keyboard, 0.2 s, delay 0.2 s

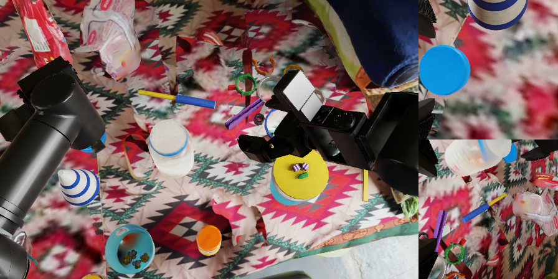R 85 708 309, -56 70 45, 61 -2 79, 82. L -287 837 330, 0 100 -1, -62 1 79, 82. Camera 865, 0 94 35, 100 0 0

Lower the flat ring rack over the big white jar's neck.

R> d11 w6 k1 l2 L> r1
